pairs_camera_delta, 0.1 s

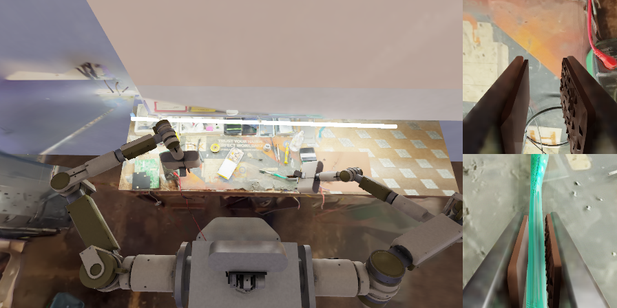R 283 118 1336, -60 10 79, 30 -89 34, 9. L -202 71 1232, 2 37 93, -100 6 -1, 17. Camera 1314, -1 -36 -93

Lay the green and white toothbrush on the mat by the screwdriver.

R: position x=+0 y=+0 z=+0 rotation rx=+0.0 ry=+0.0 rz=+0.1 grip=-9 | L: position x=+0 y=+0 z=+0 rotation rx=+0.1 ry=+0.0 rz=+0.0 grip=-1
